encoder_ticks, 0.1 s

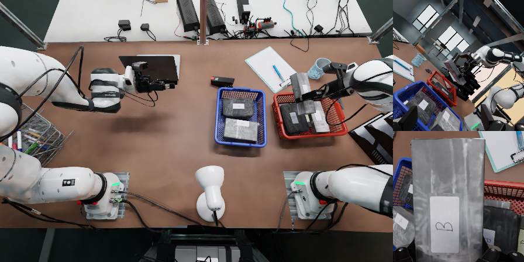R joints 5 -32 -6 -161 31 133 -34, 371 -445 233, 14 44 -89, 24 -89 -40, 78. L joints 5 10 -21 -138 -101 101 104, 433 137 289, -1 -100 0, -70 0 71, 88. Camera -11 34 933, 32 2 -95, 0 -100 -2
2104,1685,1977,217,2406,3559,1658,78,2107,2161,1809,473,899,3197,3236,88

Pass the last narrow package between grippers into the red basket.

2040,1668,2001,237,2305,3517,1706,38,2107,2162,1809,473,899,3197,3236,88
